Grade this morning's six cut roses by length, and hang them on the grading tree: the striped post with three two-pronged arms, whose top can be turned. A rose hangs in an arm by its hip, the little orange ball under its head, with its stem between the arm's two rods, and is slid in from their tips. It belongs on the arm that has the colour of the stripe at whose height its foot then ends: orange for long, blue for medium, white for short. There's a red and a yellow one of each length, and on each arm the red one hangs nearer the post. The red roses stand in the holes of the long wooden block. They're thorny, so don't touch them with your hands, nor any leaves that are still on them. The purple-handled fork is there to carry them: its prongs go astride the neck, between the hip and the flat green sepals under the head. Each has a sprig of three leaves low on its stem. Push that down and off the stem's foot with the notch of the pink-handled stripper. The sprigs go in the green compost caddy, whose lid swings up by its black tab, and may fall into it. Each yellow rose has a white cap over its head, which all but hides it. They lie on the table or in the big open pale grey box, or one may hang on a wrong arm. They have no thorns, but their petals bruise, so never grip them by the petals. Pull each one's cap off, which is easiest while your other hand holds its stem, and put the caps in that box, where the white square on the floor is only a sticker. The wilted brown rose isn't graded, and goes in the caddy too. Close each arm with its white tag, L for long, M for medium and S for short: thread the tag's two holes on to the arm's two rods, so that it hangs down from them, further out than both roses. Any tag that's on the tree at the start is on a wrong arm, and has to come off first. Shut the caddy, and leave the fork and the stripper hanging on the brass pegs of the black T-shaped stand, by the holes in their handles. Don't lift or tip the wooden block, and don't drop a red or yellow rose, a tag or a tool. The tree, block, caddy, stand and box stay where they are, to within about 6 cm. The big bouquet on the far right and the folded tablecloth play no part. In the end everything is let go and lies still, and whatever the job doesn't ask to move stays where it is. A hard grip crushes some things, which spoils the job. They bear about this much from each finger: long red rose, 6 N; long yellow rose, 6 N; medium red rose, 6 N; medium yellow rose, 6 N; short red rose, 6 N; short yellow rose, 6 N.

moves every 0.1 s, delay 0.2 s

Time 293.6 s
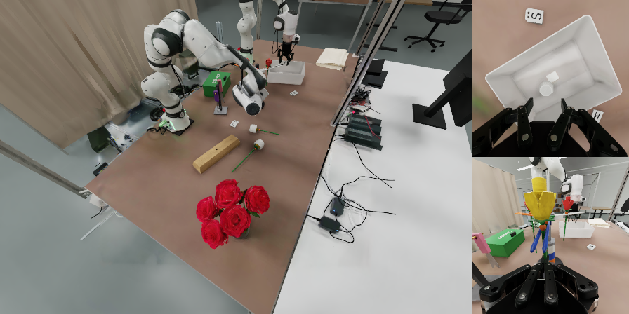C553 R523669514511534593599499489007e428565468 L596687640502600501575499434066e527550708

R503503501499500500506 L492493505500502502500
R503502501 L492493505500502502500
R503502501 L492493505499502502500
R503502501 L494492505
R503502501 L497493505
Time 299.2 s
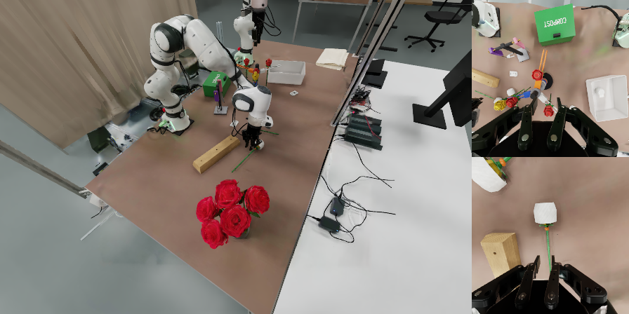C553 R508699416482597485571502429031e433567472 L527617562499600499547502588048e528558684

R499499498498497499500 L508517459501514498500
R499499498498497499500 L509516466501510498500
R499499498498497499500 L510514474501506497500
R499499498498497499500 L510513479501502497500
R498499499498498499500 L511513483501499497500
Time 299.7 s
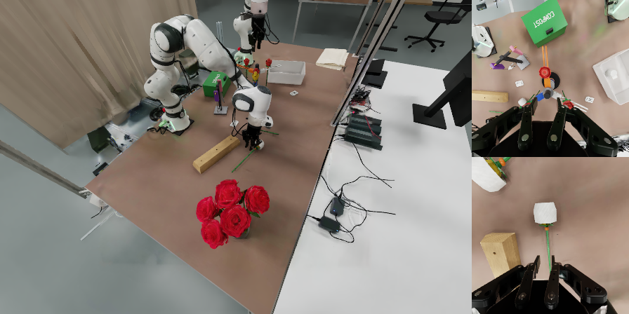C553 R509699416482597485571502430031e433567472 L525619551497600500569502572048e531567670

R497499500 L512513485501498497500
R497498501 L512514486501498497500
R498497501 L512514487501498496500
R498497501 L512515487501498496500
R498497501 L511515487501498496500
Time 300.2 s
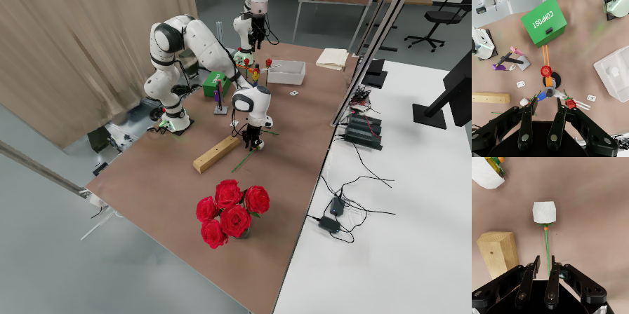C553 R509699415483597483572501431031e433567472 L525619550497600499571503571048e531569668

R498497501 L511515487501498497500
R498497501 L511515487501498497500
R498497501 L512515487501498497500
R498497501 L512515487501498497500
R498497501 L512515487501498497500
R499498501 L512515487501498497500
L512515487501498497500
L509514487501498497500
L505511489
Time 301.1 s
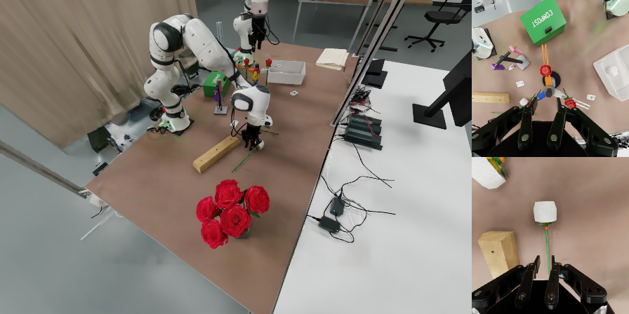C553 R508698415483597482572500431031e432566472 L526620549498600500571502570048e531569668

L502507492
L502503495
L502500498
L502499499
hold
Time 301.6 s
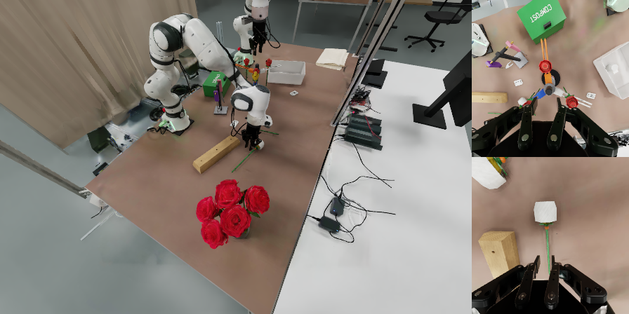C553 R508698415483597482572500431031e432566472 L527623547500600500571500570048e531572664

hold
L500502499
L500502499
L500502499
hold
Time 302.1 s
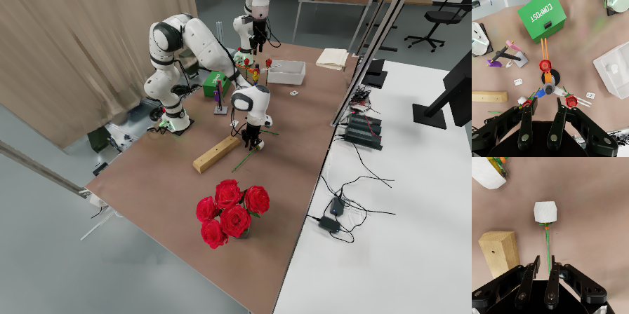C553 R508698415483597482572500431031e432566472 L528622546500600500571500571048e531572664

hold
hold
hold
hold
hold
hold
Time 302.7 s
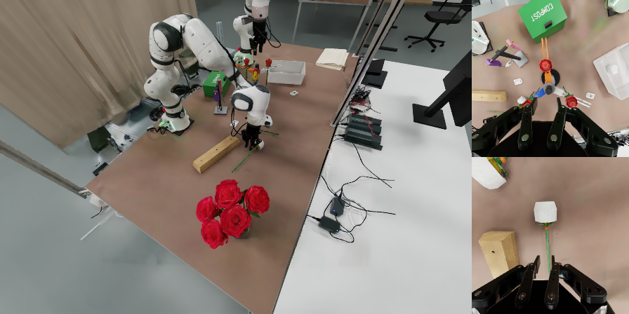C553 R508698415483597482572500431031e432566472 L528623546500600500570499571048e531572664

hold
R499507498 L501506500
R498513497 L500512500
R496527494 L500525500500502500500
R494538492 L500537500500503500500
R494541492 L501540501499504500500
R494539492 L502539503499504500500
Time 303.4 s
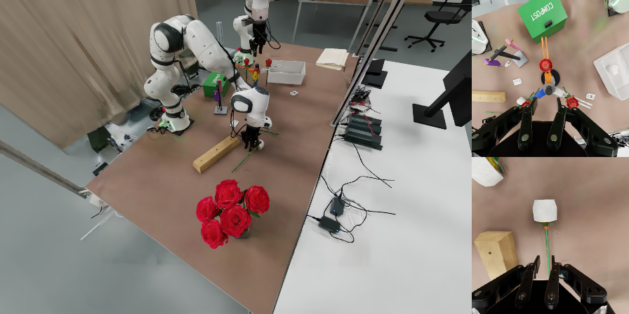C553 R508702415484597482572500431031e433567472 L527626546500600501570499571048e532573664

R496532493 L503532505499504500500
R497526493 L503525506499504500500
R498519494 L503521507499503500500
R499515494 L503519507499503500500
R500509495 L503517507498503500500
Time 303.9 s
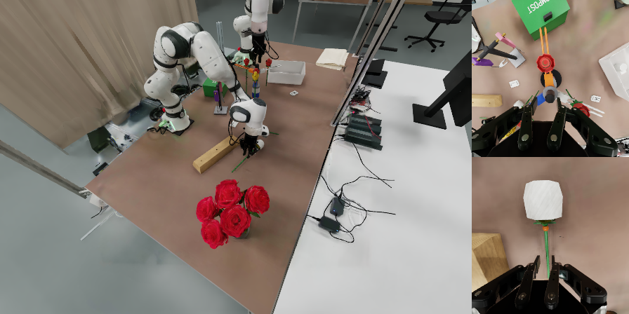C553 R505715413483597482573500431031e438572469 L527638545500600502571499570048e533573664

R501505495 L503515507498503500500
R501502496 L503510507499503500500
R501501496 L503505508
R501501496 L503501507
R501501496 L503501507498503500500
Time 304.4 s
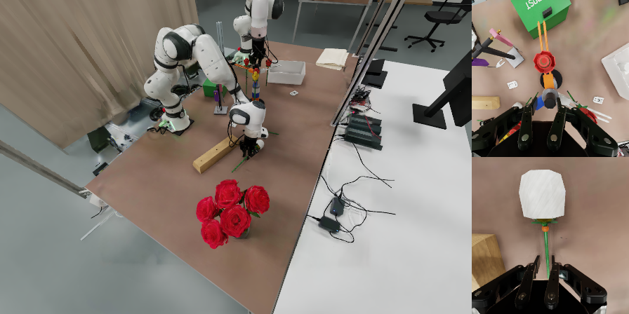C553 R505718413483597482573500431031e440574469 L527644545500600502571499570048e534573664

R501501496 L503501507498503500500
R502501497 L503501507
R502501498 L503500508
R503501500 L503500508
R503502501 L503500508
R503502502 L503500508
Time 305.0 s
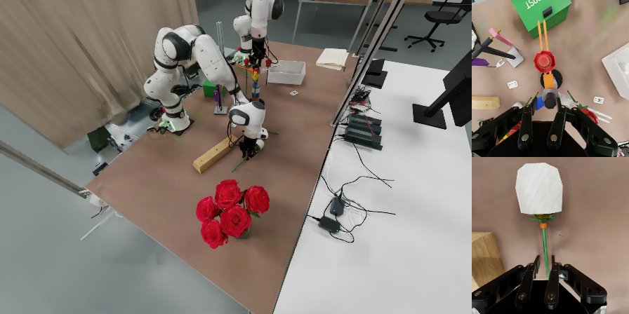C553 R504717411483597482572500431031e439574468 L527644544500600501571499570048e534573664

R503502502 L503500508
R503502502 L502501510
R503502502 L500504512
R502501501 L497507511
L495510509
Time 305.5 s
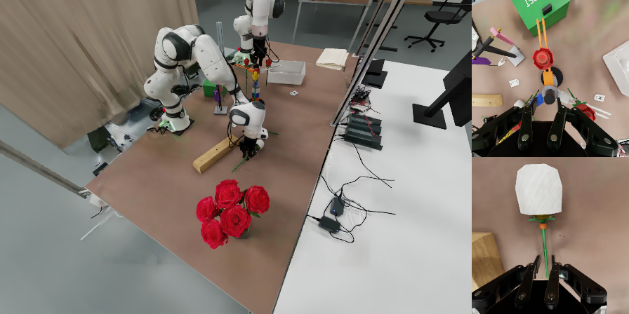C553 R505718411483597482572500431031e440574468 L529642544500600498572501569048e534572665

L494511508
L495511507
L495510507
L496510507
L496509507
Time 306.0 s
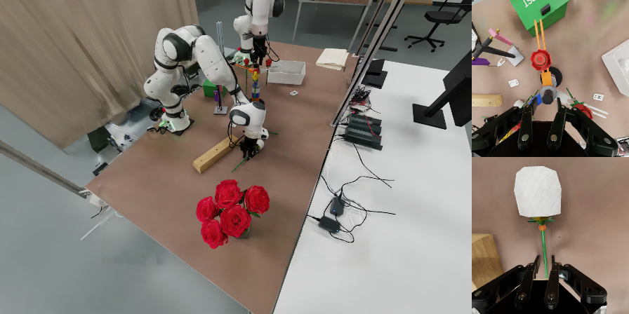C553 R505718411483597482572500431031e440574468 L529642545501600498572501569048e534571666

L496509507
L496509507
L495509507
L495509507
L495508506
L497505504
L498502502
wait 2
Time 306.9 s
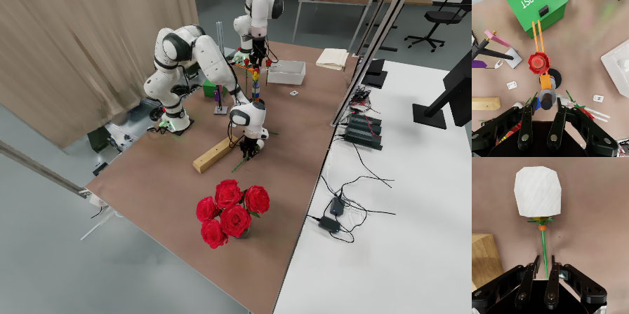C553 R505718411483597482572500431031e440574468 L528644546501600500573500568048e534571667

hold
hold
hold
hold
hold
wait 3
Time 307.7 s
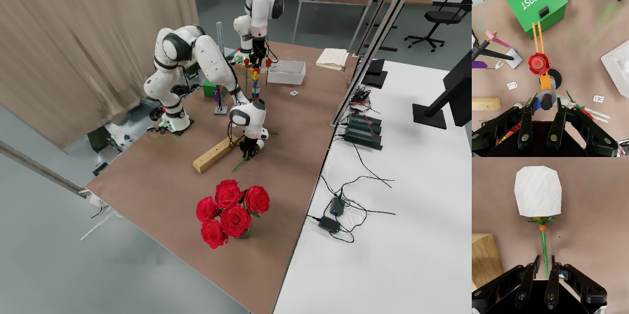C553 R505718411483597482572500431031e440574468 L528644546500600500573500568048e534570667

R500500500500499500470 L500500500500500500460
R500500500500499500470 L500500500500500500460
R500500500500500500471 L500500500500500500460
R500500500500500500488 L500500500500500500470
R500500500500500500494 L501500500500500500472
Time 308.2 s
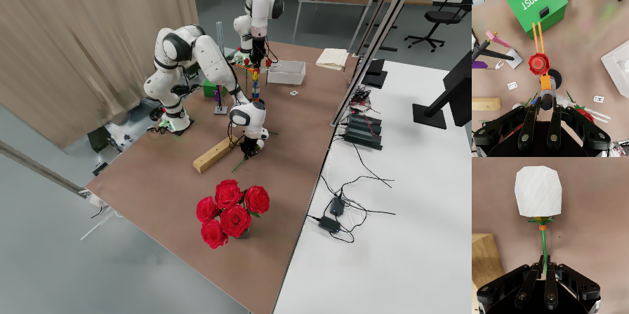C553 R505718411483597482572500431010e440574468 L528644546500600500573500568029e534570667

R500500500500500500494 L501500500500499500472
R500500500500500500494 L501500500500500500472
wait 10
R500494500 L501500500500495500490
R500488500 L500500500500491500490
R500473500 L500500500500480500490
R499460501 L500500500501470500490
R499453502 L500500500501464499490
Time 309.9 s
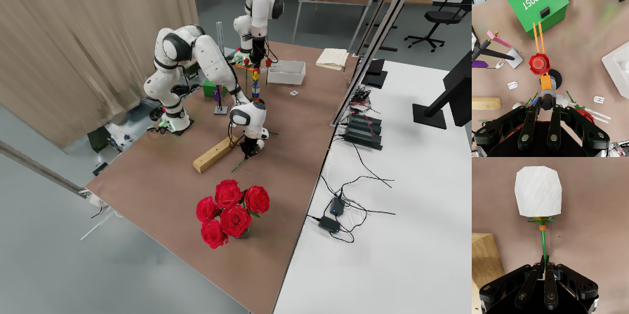C553 R505717411483597482572500431007e439574468 L528644546499600500571501570028e534570667

R498452504 L500500500501461499490
R497462505 L500500500501459498490
R497474507 L500500501501458498490
R496487507 L500500501501458498490
R495496508 L500500501501458498490
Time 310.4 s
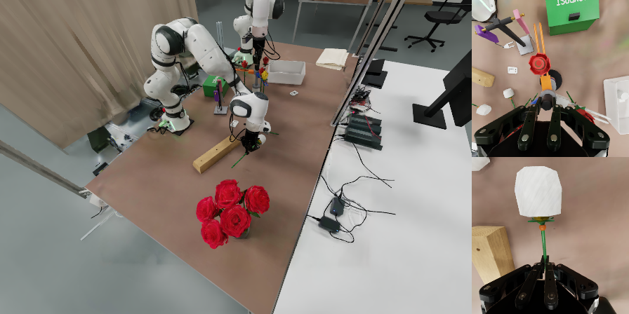C553 R506702410483597481572500431007e434568470 L528644546498600500535501594028e533570667

R495500508 L499500502501458498490
R496500508 L499500502502458499490
R497499507 L499500502502458499490
R497499507 L499500502502458499490
R497499507 L499500502502458498490
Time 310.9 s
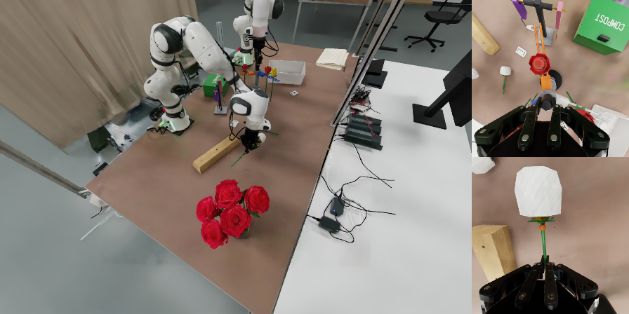C553 R506701410482597481572500431007e433567470 L528644546498600499485501599028e532570667

R497499507 L499500502502459498490
R497499507 L499500503502459498490
R497499507 L499500503502459498490
R498498506 L499500503502458498490
R499498505 L499500503502458498490
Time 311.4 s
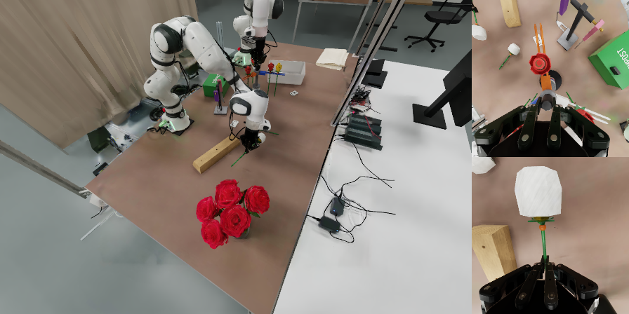C553 R505701410482597482572500431007e433567471 L528644546498600499439500579028e530570667

R500497504 L499500503502458499490
R500498503 L499500503502459499490
R501499503 L499500503502463499490
R501499502 L499500503502467498490
R501499502 L499500503502475498490
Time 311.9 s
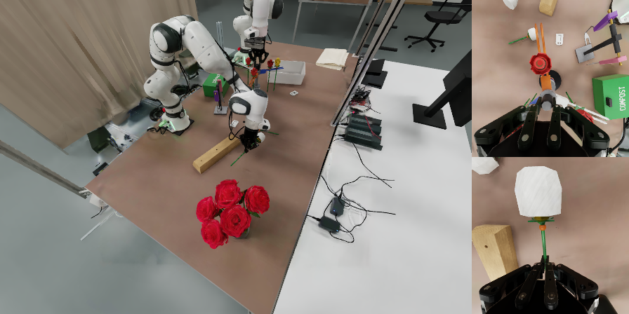C553 R505701411482597482573500431007e432567471 L528644546498600498408499540028e529569667

R501499502 L499500503502481498490
R501499502 L499500503502487498490
R501499502 L499500503502491498490
R501499502 L499500503502494498490
R501499502 L499500503502495498490
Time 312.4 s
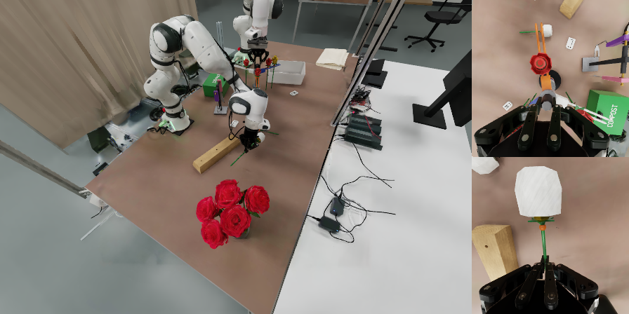C553 R505701411482597482573500431007e432567471 L528644546498600498401499516028e528569667

R501500502 L499500503502496498490
R501500501 L499500503502496498490
L499500503502496498490
L499500503502496498490
R502501499 L499500503502496498490
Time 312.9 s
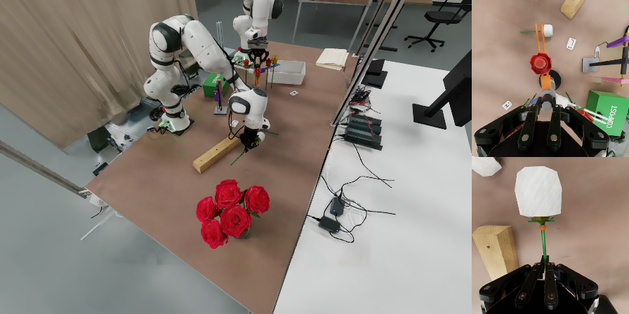C553 R505700412483597482572501431007e431566471 L528644546498600498401499515028e528569667

R501501498 L499500503502497498490
L499500503502498499490
L499500502
L499500502
L499500502
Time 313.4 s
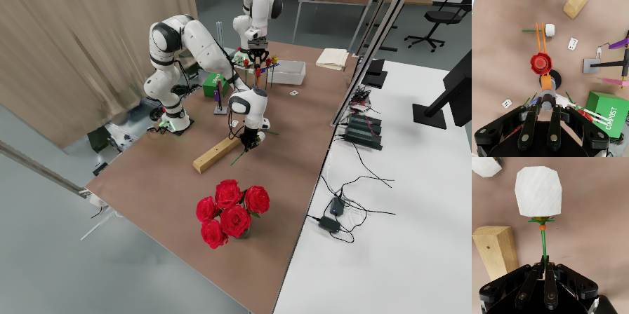C553 R505700412483597482573500431007e431566471 L528644546499600498401500512027e528569667

L499500502
L499500502
L499500502
L499500502
hold
hold
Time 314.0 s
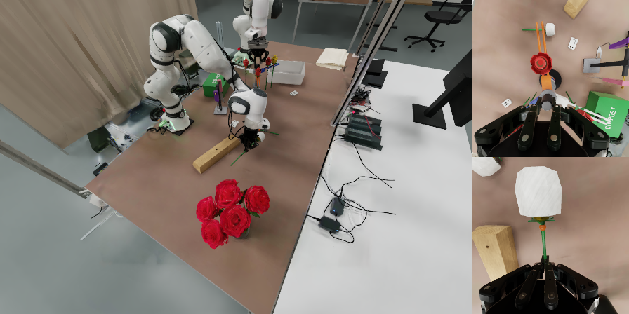C553 R505700411483597482572500431007e431566471 L528644546500600499401500512027e528569667

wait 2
L499501498
L499501498
L499501498
R500498505502498501494 L499501498500500500519
R499496510503497502494 L499501498500500500519
R496489524507493503494 L499501498500500500519
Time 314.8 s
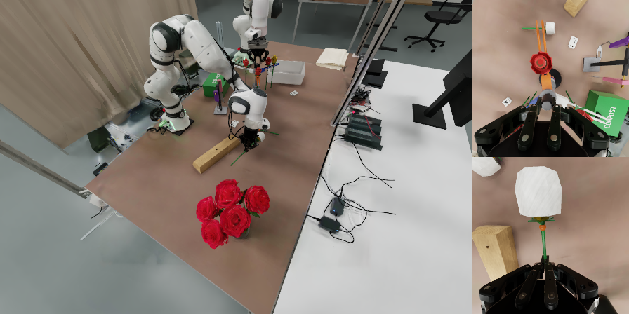C553 R505700412483597482573500431007e431566471 L528644547500600500401500512027e528569667

R493481537510489505494 L499500496500500500511
R489469556515484507494 L499500493
R485459569518480508495 L499501493
R482452578521478508495 L499497493
R479449581522476507494 L499493493
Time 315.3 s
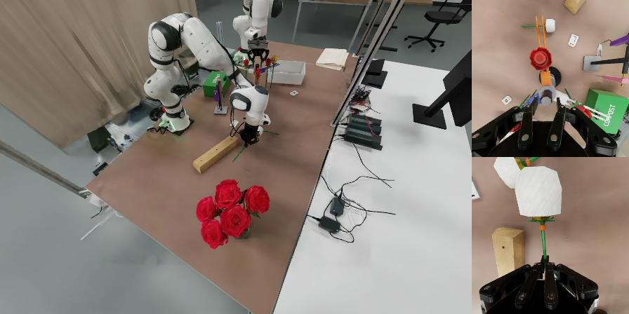C553 R505697423481598492581511442007e429564473 L528644548500600502401499511046e528569667

R478450581523476506494 L499485492
R477452580524476505494 L499478492
R477453579524476504495 L499469492
R478454577524476502495 L499462491
R479457573523477501495 L497463489496499500530
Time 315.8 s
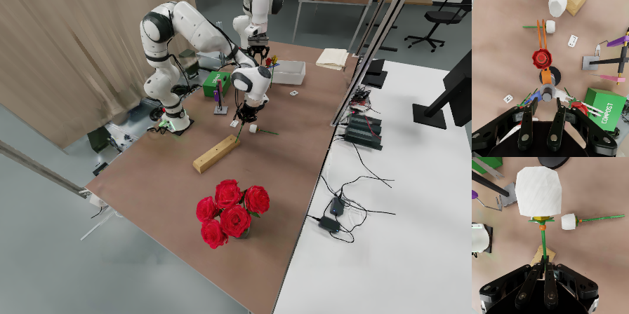C553 R500681454473595515592530476007e420558480 L528638549500600502401500511046e527569667

R480458570522479500495 L495467486494498500530
R481463561520482499495 L485471480488494500529
R482466554518484499495 L476472476482489501516
R484472543514487499495 L457474470474484503500
R486476535512490500495 L443476471468480504500
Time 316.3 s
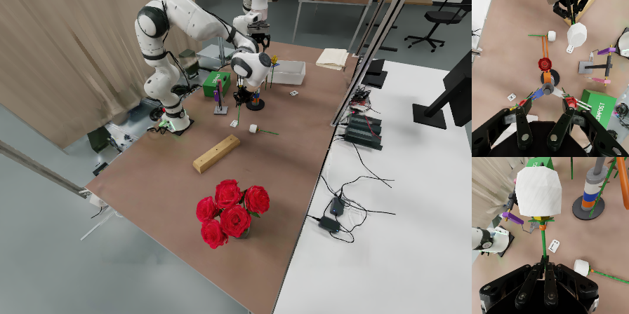C553 R496667483467588535594531513007e414554484 L526624545500600496400500507074e526568668

R488482524508493500495 L435487477467480507500
R489486517506495500495 L434497484468480508500
R491489509503497501495 L446507489471482508500
R491491505 L458513490474484507500
R492492502 L471515492478488506500
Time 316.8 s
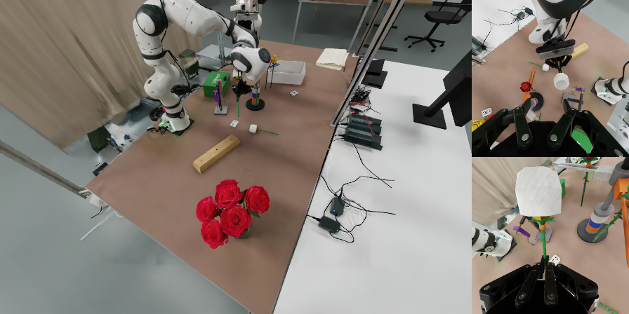C553 R494661494464583542593526527007e412554486 L504616531498591458402489482076e521561677

R492492502 L480514492481491505500
R493492502 L489510495485494503500
R493492502 L494506497488496502500
R493492502 L497501500492498501500
R493492502 L498499502494500500500
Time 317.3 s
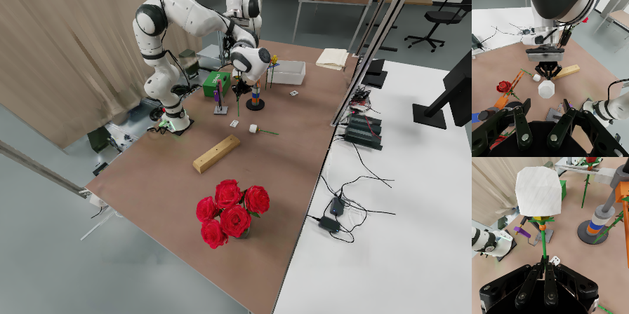C553 R494661495464583543592525528007e412553486 L492621525499578438408475471076e518559681

R493492502 L498497503496501499500
R494493501 L498497504496501499500
R496495500 L498498504496501498500
R497498498 L498498504496501498500
R498500498 L498498504496502499500
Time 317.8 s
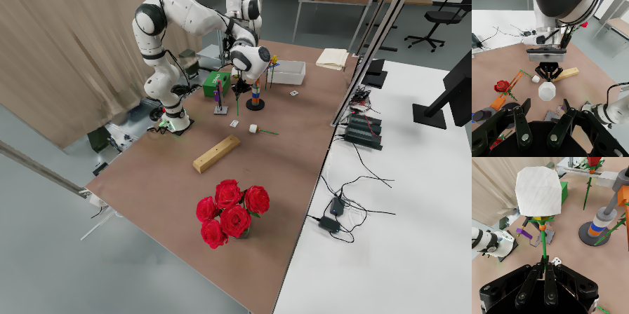C553 R492659496463582543592526530007e411553487 L492622524499576435409473470076e518559681

R498501497 L498498504497502499500
R498501497 L498498504497502499500
R499501497 L498498505497502499500
R499501497 L498498505497502499500
R499501497 L498498505497502499500
R499501497 L498498505497502499500
R499501497 L498498505497502499500
R499501498 L499499505497502499500
R499501498 L500499504
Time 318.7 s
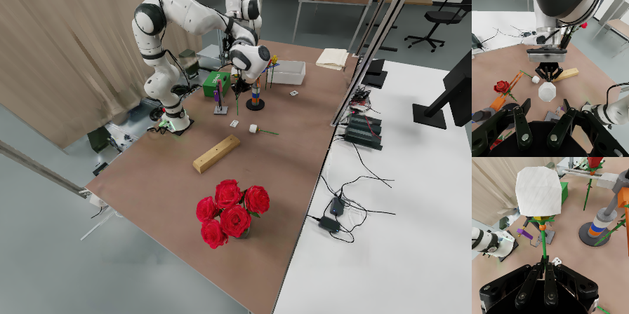C553 R492659496463582543592526530007e410553487 L492622524499576435409473470076e518559681

L501499503
L502499501
L503499500
L503499500
L502500500
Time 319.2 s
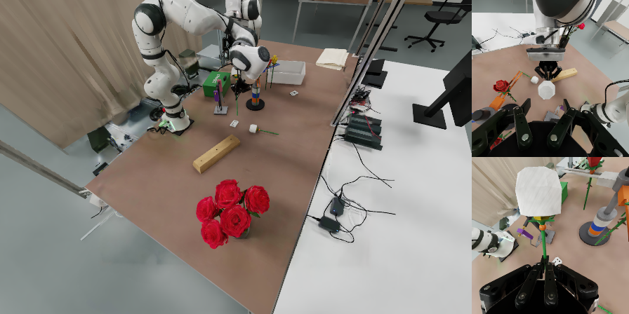C553 R492659495463582543592526529007e410553487 L491622526498575433408472471076e518558683

hold
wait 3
L503504495
L504508491501500500500
L505515484
L505521477502501501500
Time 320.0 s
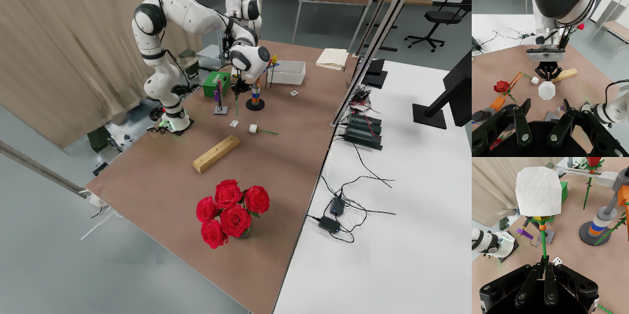C553 R492659495463582543592527528007e410553487 L492622525499574433408473472076e518558683

L503525473502501501489
L500524470501501501489
L497521468500502500490
L496518468
L495515470
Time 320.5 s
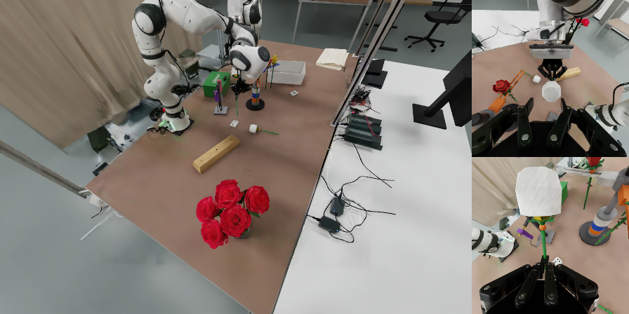C553 R492659495463582543592527529007e410553487 L494628523499576435408473470065e519560679

L495513472
L495509476
L495506479
L495503482
L495502483
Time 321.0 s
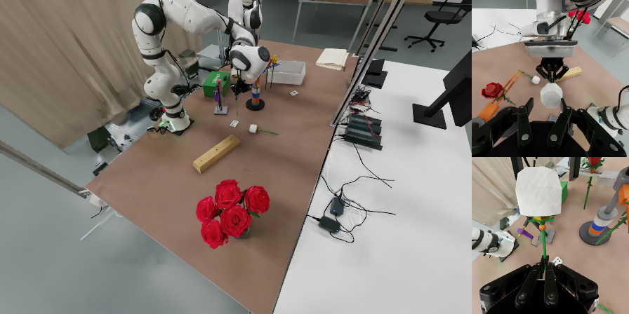C553 R492659495463582543592527529007e410553487 L494633519499576435408474471065e519563674

L495502484
L495503485
L495504485
L495504485
L495504485
L495504485
L495504485
L496503486
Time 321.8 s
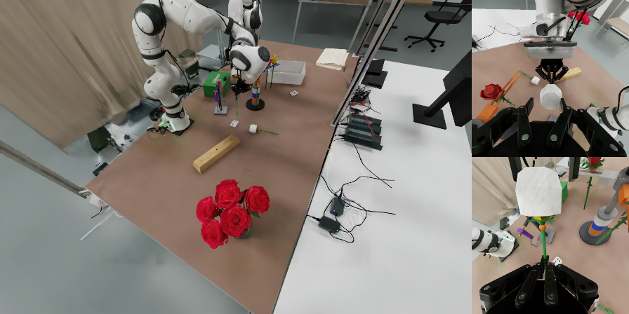C553 R492659495463582543592527529007e410553487 L494632518499576435408473471065e519563674

L497500488
L499497492
L501495495
L502494498
L502494499
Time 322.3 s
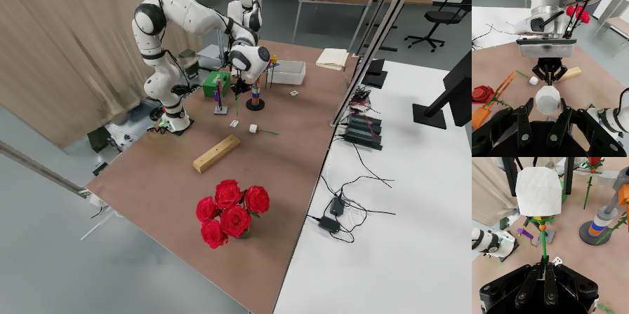C553 R492659495463582543592527529007e410553487 L493635515498576435408473471065e518566670

L501494499
L501494499
L501495499
L501495500
L501495500
L501495500
L501495500
L501495500
L501496500
L501497500
L501498501
hold
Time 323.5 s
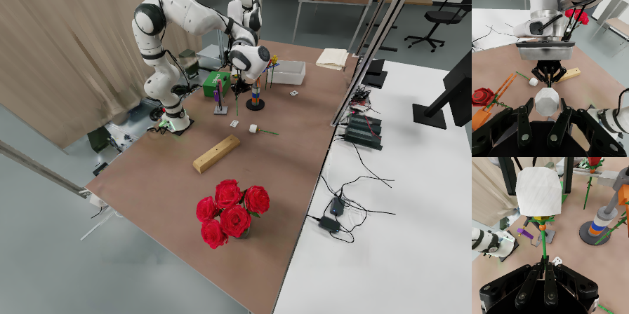C553 R492659495463582543592527529007e410553487 L493634514498575434408473472065e519566670

L501500502
L501500502
L501500502501499500460
L501500502501499500460
L501500502501500500460
L500500502501500500460
